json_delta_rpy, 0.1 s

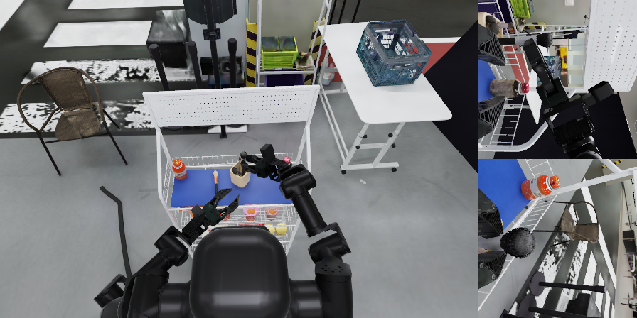R 645 -24 191, 58 70 -42, 74 -66 -9, 17. L 470 21 196, 70 -72 1, -72 -70 0, 41. Camera -97 -11 1277, 57 1 -82, -2 -100 -2

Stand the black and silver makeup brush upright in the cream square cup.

{"right": {"position": {"x": -1.3, "y": 0.1, "z": -14.6}, "grip": 0.00}, "left": {"position": {"x": -0.1, "y": -0.3, "z": 0.4}, "grip": 0.46}}
